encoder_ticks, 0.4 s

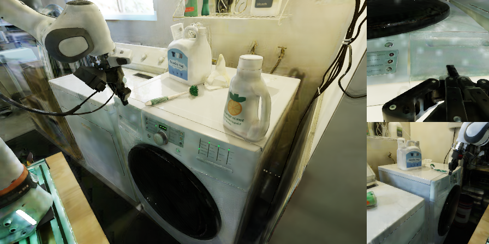R joints 6 -28 0 -159 10 144 -8, 412 53 28, 19 11 -97, -9 99 10, 0. Camera 162 -583 352, 55 62 -56, 74 -68 -3
2112,1730,2043,244,2164,3690,1961,0

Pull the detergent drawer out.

2096,1825,2129,366,2101,3626,2073,0
